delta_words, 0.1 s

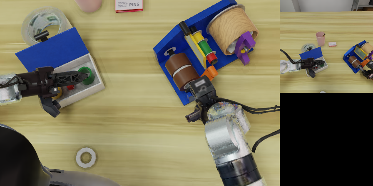R 14 828 232, -23 88 41, -89 -1 -46, 20. L -237 787 298, 87 42 27, 50 -78 -37, 0. Camera 877, -14 94 31, 99 14 0

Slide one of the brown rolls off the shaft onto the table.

R right 1 up 10 away 1 tipaway 3 ccw 1 tipleft 1 close 20 L right 0 tipaway 0
